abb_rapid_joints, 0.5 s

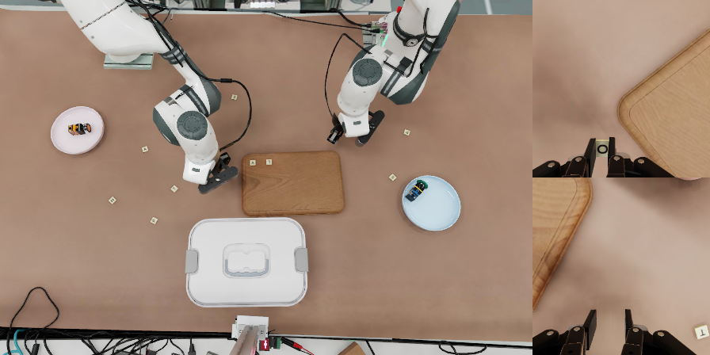R joints 31 34 7 -105 -10 139 11, 520 -143 61, 3 -4 -100, 53 -84 5, 34. L joints -21 10 -12 -146 4 158 -93, 383 266 71, 2 -1 -100, 82 -57 2, 17. Camera 845 54 1082, -30 -2 -95, -2 100 -1
T_ROB_R: MoveAbsJ [30.6,34.4,6.9,-104.9,-10.4,139.0,11.2], vmax, fine, tool0;
T_ROB_R: g_MoveTo 34.0;
T_ROB_L: MoveAbsJ [-20.9,10.2,-11.7,-146.1,4.2,157.8,-92.8], vmax, fine, tool0;
T_ROB_L: g_MoveTo 17.2;

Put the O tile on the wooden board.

T_ROB_R: MoveAbsJ [29.3,29.0,2.1,-112.9,-3.4,142.1,29.4], vmax, fine, tool0;
T_ROB_R: g_MoveTo 33.9;
T_ROB_L: MoveAbsJ [-29.7,22.0,-7.0,-127.8,4.5,150.2,-123.2], vmax, fine, tool0;
T_ROB_L: g_MoveTo 0.4;
